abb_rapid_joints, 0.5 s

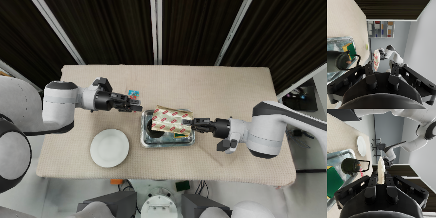R joints -98 38 78 -155 59 121 75, 378 -108 213, 13 99 -4, 1 4 100, 17. L joints 11 18 1 -133 -74 81 18, 434 84 235, -11 -99 0, 0 0 100, 50. Camera 172 -27 876, 37 1 -93, 4 -100 0
T_ROB_R: MoveAbsJ [-98.3,38.2,77.8,-154.8,59.3,121.2,74.7], vmax, fine, tool0;
T_ROB_R: g_MoveTo 16.7;
T_ROB_L: MoveAbsJ [10.5,18.4,1.4,-133.4,-73.8,81.3,18.2], vmax, fine, tool0;
T_ROB_L: g_MoveTo 49.6;

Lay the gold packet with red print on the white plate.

T_ROB_R: MoveAbsJ [-93.0,40.5,77.3,-150.2,60.8,120.8,77.2], vmax, fine, tool0;
T_ROB_R: g_MoveTo 16.4;
T_ROB_L: g_MoveTo 50.1;
